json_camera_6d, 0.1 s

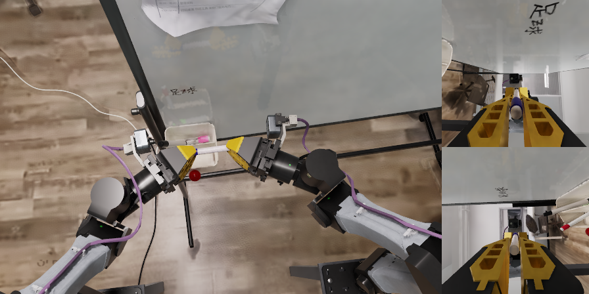R 23 -1 798, -92 -37 13, 1 31 95, 11. L -62 12 794, 79 -59 20, 1 -31 -95, 14. Camera 1914, 0 -29 -96
{"right": {"position": [0.023, -0.001, 0.798], "rotation": [0.391, -0.875, 0.286, 0.007, 0.314, 0.949], "gripper": 0.011}, "left": {"position": [-0.062, 0.012, 0.794], "rotation": [-0.618, -0.749, 0.238, 0.007, -0.308, -0.951], "gripper": 0.014}}

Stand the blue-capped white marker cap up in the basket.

{"right": {"position": [0.023, -0.001, 0.798], "rotation": [0.391, -0.876, 0.283, 0.008, 0.311, 0.950], "gripper": 0.040}, "left": {"position": [-0.062, 0.012, 0.794], "rotation": [-0.618, -0.749, 0.238, 0.007, -0.308, -0.951], "gripper": 0.000}}
